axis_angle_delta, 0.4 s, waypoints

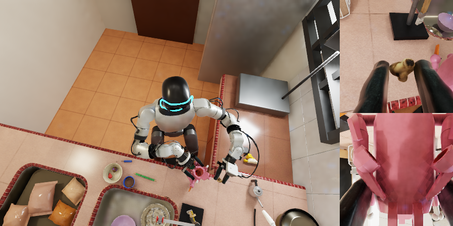R 293 79 247, 61 61 -50, -69 72 3, 62. L 343 189 234, 70 -50 -50, -51 -85 14, 26. Camera 371 -66 1127, -43 5 -90, 12 99 0

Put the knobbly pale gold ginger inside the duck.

right position: 0.0 0.0 0.0; gripper: 2.0
left position: -6.5 -2.2 8.5; rotation: -0.93 -0.29 -0.23 14.0; gripper: 2.0
